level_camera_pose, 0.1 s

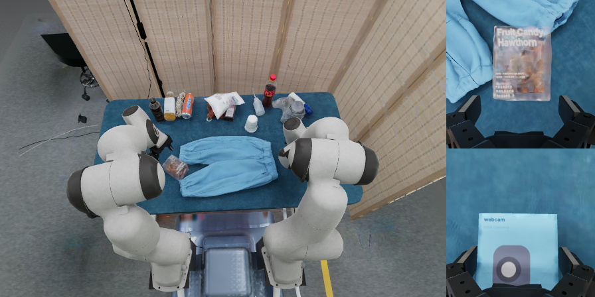R 393 1169 567, 35 94 1, 3 0 -100, 85. L -292 1096 527, 22 96 -14, -54 0 -84, 85. Camera 1216, -1 89 46, 100 1 0
R598792392535594501503500400085 L427774382522596486446500416085

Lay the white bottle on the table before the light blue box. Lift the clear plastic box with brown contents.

R596779392534594502503501400085 L429779380522596486446500416085
